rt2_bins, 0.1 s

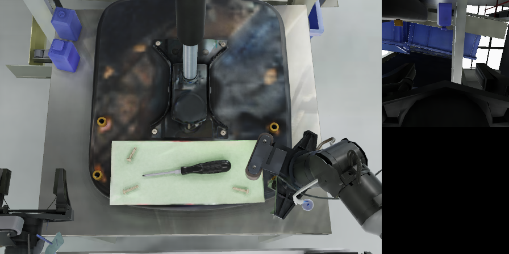R 184 -166 94, 11 19 -98, -90 44 -2, 17. L 188 290 127, 100 -2 -5, 2 100 -3, 86. Camera 27 3 919, 30 0 -95, -2 -100 0

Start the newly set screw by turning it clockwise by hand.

0 128 128 128 128 128 128 221 128 128 128 128 128 128 0
